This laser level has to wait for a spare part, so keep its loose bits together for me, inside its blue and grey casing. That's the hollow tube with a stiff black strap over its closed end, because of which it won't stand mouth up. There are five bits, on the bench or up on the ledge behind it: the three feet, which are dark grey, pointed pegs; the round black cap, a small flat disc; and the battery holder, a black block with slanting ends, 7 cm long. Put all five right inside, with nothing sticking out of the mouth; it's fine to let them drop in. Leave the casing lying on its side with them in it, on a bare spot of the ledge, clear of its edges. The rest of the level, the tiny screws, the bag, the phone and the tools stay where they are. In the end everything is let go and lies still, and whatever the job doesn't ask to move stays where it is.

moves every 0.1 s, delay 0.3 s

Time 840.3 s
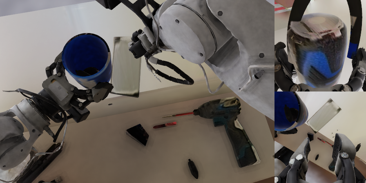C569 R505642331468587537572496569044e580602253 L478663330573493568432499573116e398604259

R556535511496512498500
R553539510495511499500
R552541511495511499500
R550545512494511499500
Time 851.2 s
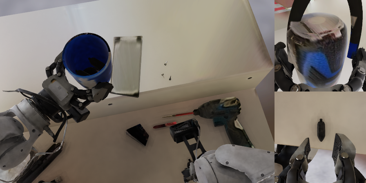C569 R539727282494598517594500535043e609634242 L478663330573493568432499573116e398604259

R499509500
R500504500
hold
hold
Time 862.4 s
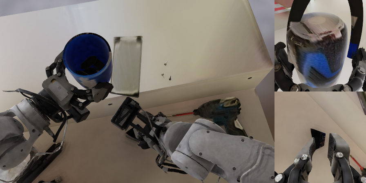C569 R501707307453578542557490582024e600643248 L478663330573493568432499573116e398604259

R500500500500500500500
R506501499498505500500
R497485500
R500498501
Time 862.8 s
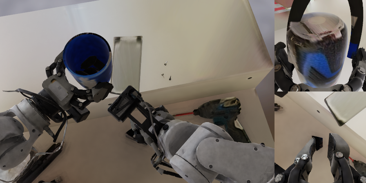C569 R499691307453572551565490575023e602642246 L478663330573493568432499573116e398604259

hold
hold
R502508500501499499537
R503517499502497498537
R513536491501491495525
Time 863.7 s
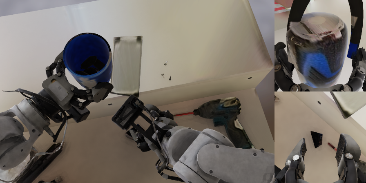C569 R503700304453574548559486579059e604644245 L478663330573493568432499573116e398604259

R485546510495498499500
R486532508
R490523505
R493515504
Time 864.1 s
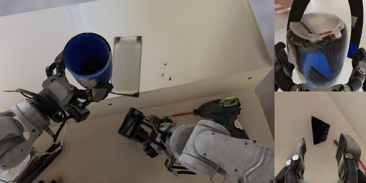C569 R503722304452581532545491589059e600650245 L478663330573493568432499573116e398604259

R494512503
R497507501
R499503500
hold
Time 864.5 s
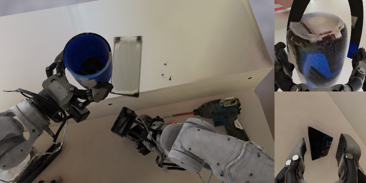C569 R499730307452582531545492589059e594654247 L478663330573493568432499573116e398604259

hold
R500500500500500500464
R500499500500500500464
R500499500500500500475
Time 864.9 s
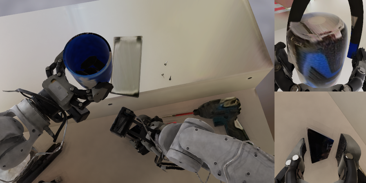C569 R499732307452582531545492589059e593655248 L478663330573493568432499573116e398604259

R500499500500500500487
R500499500500500500487
R500499500500500500487
R500485500
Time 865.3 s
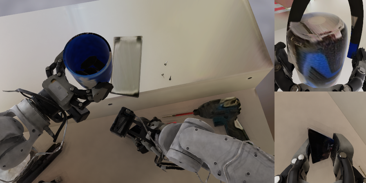C569 R499732307452582531545492589036e593655248 L478663330573493568432499573116e398604259

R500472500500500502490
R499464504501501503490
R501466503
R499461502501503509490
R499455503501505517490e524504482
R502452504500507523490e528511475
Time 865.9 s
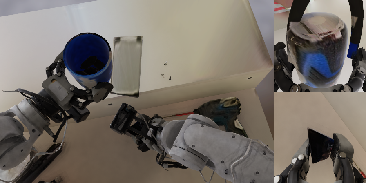C569 R499722307451581531545494589036e597652247 L478663330573493568432499573116e398604259

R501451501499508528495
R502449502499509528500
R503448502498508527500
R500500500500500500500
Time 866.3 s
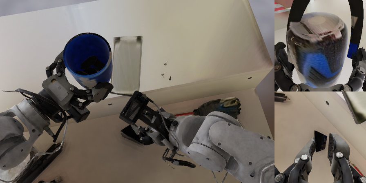C569 R498703308434565536552506585023e604653241 L478663330573493568432499573116e398604259

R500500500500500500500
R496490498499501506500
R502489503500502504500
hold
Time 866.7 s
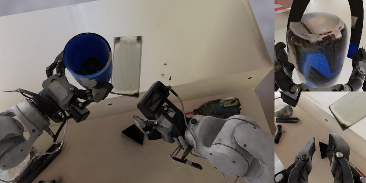C569 R499692308424551540555518582023e610654235 L478663330573493568432499573116e398604259

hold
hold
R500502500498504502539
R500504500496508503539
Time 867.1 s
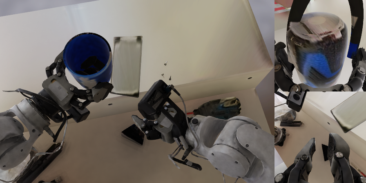C569 R499689308422548541555520581023e610655234 L478663330573493568432499573116e398604259

R500508499492515506527
R501511500489522508508
R501513498486525510500
R499512497485525511500
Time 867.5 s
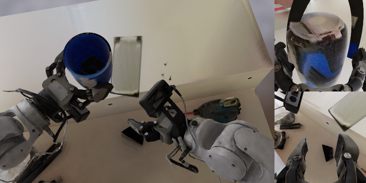C569 R499690309425547546562526574057e610657233 L478663330573493568432499573116e398604259

R498511497485525511500
R498511496484525512500e477538487
R497510496483525512500e471541484
R498511496483526513500
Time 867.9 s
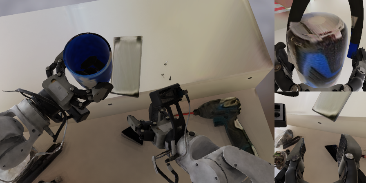C569 R501695310439548563579547540061e607666230 L478663330573493568432499573116e398604259

R497510497483525513500
R498511496482525513500
R502510499482526510500e489486527
R503512499479528510500e479497519
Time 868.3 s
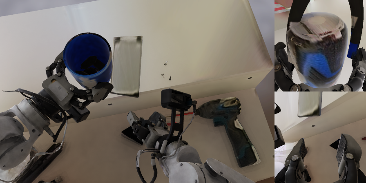C569 R501700309456555571576565497061e596679226 L478663330573493568432499573116e398604259

R503514498476531511500e466511509
R502514497475531512500e457521499
R500514496476529512500e454522495
R498513496478526512500
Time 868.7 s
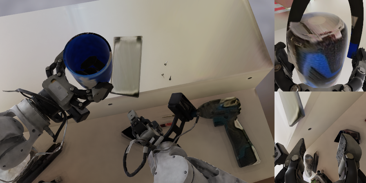C569 R501703309466563570561571466061e592678230 L478663330573493568432499573116e398604259

R499512497479525511500
R499512497479524510500e499475530
R499512497479524509500e520453548
R510508506481523503500
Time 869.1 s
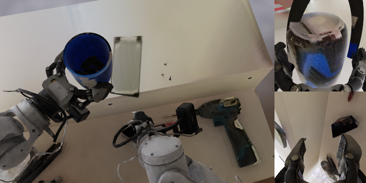C569 R502709307482582555522558421061e575684232 L478663330573493568432499573116e398604259

R506509505481523504500
R503511503480523504500
R502511502482519503500e494479516
R502509503485516502500
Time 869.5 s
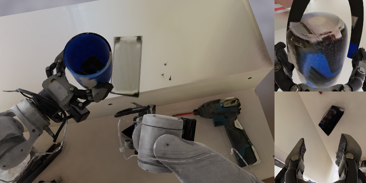C569 R501714305484593532484530406061e576673244 L478663330573493568432499573116e398604259

R501507503490512502500
R501506502493509501500
R501503501496504500500e501490506
Re503491505
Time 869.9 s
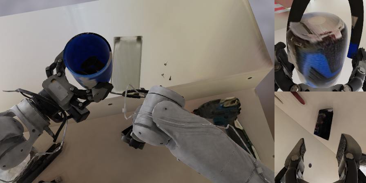C569 R501718304484598512459505409061e573666249 L478663330573493568432499573116e398604259

R503499503
R503501501
R502501501
R502501501
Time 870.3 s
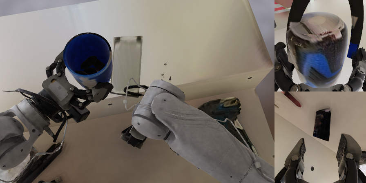C569 R501719304484598508455500411061e572664251 L478663330573493568432499573116e398604259

hold
hold
hold
R499508501
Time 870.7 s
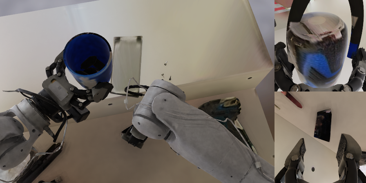C569 R501719305484598508454500411061e572664251 L478663330573493568432499573116e398604259

R498516501
R495527499
R494533499e496500501
R495530498e497496503
R499521501
R498512501
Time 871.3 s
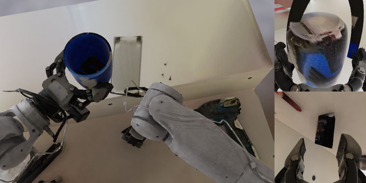C569 R500725306484598509454501411061e571665250 L478663330573493568432499573116e398604259

R498508499
R498505498
R498502498e502496502
R498501498e502496502
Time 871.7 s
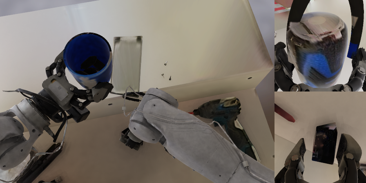C569 R499734306485598509454501411061e569664251 L478663330573493568432499573116e398604259

hold
hold
hold
hold
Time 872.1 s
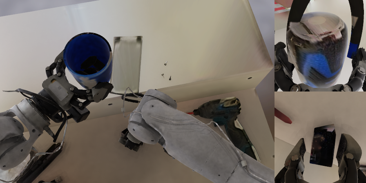C569 R499735306485598508454500411061e569664251 L478663330573493568432499573116e398604259

hold
R500500500500500501460
R500500500500500501460
R500500499500500500471
R499500499500500500480
R499500499500500500480
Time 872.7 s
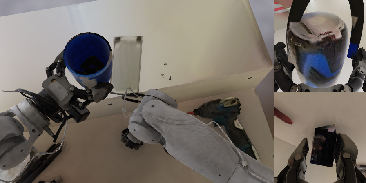C569 R499735306484598509454500411045e569664251 L478663330573493568432499573116e398604259

R499500499500500500480
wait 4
R500486500501497501490
R500471500502494503490
R501462504503494504490
R502462504503494504490
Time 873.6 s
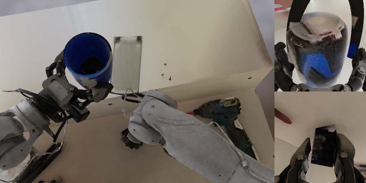C569 R499735305484598508455500411041e570663251 L478663330573493568432499573116e398604259

R501462503503493504490e516480507
R501462504504494504490e515478507
R503453505508487505490
R502445504511480508490
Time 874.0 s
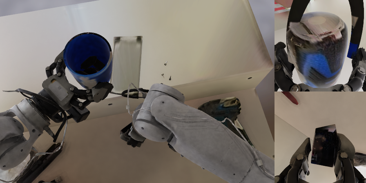C569 R498723305479597509462500407041e575660252 L478663330573493568432499573116e398604259

R502439505513478510490
R503438504513478510490
R503438504515478509490
R503439505517478508490
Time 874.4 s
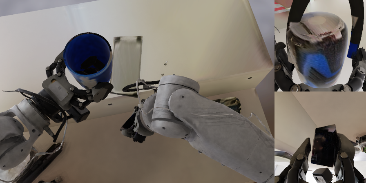C569 R499706305469594513481507402041e583652253 L478663330573493568432499573116e398604259

R504440504519477505490
R505440504520478504490
R504440504520479503490
R505441505520479502490e520449495
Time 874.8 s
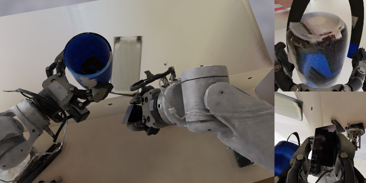C569 R499679306452585519516530406041e593644252 L478663330573493568432499573116e398604259

R505441505521479500490e524415488
R511440506524479495490e519401479
R513436507526478492490e509406474
R514433508526478491490e501422474
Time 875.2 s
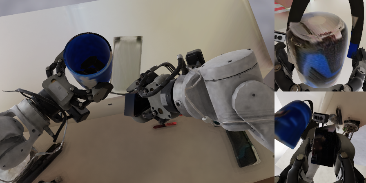C569 R499657307441577524540554426041e598632250 L478663330573493568432499573116e398604259

R514431509526478489490e494438477
R512431509525478488490e489450481
R507436510522480487490
R505442512520482487490
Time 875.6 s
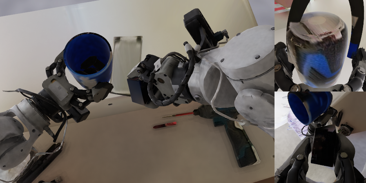C569 R501636308439574529562567460040e601603243 L478663330573493568432499573116e398604259

R497459515515486489490
R492473518511489490490
R479499520511487488490e459484506
R471515522512485486490e456493512
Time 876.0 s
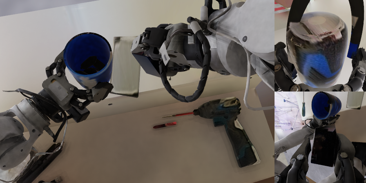C569 R503614312443575533580560500040e593587239 L478663330573493568432499573116e398604259

R466533519511483482490
R464538517511482481490
R464542514509482481490
R465543513508483481490
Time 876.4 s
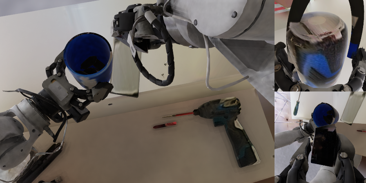C569 R494614320451580535587541527040e577582241 L478663330573493568432499573116e398604259

R471540511506486483490
R476537508504488485490e457525510
R487526506502492490490e473521508
R491519502500495495490
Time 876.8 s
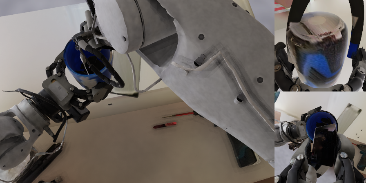C569 R479631325465587535584512554040e557586247 L478663330573493568432499573116e398604259

R498507502
R500502501
R501498501
R501498501
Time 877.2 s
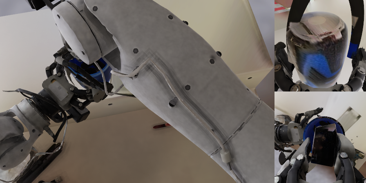C569 R473641327473590534578500563040e546593250 L478663330573493568432499573116e398604259

R501498501
R501499501
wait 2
R501499501500500501522
R501499501500500501522
R500500500500500500518
R498501499
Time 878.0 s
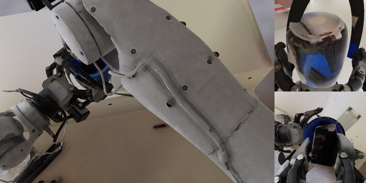C569 R474642327473590534578500563042e545593250 L478663330573493568432499573116e398604259

hold
hold
hold
hold
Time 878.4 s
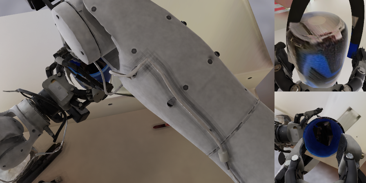C569 R474642327473590534578500563061e546593250 L478663330573493568432499573116e398603259

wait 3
R507498499501501501500 L496501503497500503490
R514496498 L492502506495501505490
R529490497505501504500 L483495511491502511490e509463489
R539486496508502506500 L477490515487503516490e514448483
R543486495507502505500 L476483517487504519490
R537488494506502505500e553496491 L475484518486504520490
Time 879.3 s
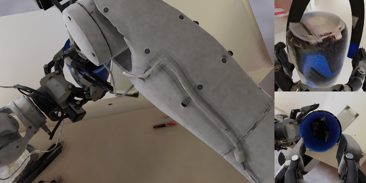C569 R478641327472589536579500562061e552591250 L476664331574502567433500574116e398599257

R525492495504501503500e537501495 L474490518487504520490
R515494496502500502500 L474496518487505520490e530475498
R504498496 L476507517486505521490e534484508
R501498499 L478513516487505522490
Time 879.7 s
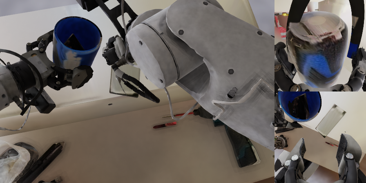C569 R494636326468583545581499559061e573586246 L468661337573536558438500579116e404582251

L481519513487505521490
L484523511487505521490
L486527510487505522490
L487529509487505522490
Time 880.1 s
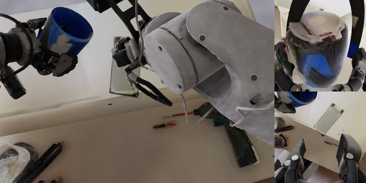C569 R496635325467582546581500559061e577586245 L460665342562567541445499583115e416577253

L489531508488505522490e522526524
L490533507489505521490e517531523
L496529505491504514490
L497526503494503511490
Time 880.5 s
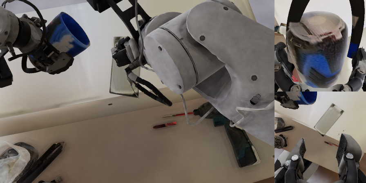C569 R496635325467582546581500559061e577586245 L454675346539589523452499588115e429582262

L496520502496501508490
L497516501498500504490
L497512501e489509503
L497510500e486508502
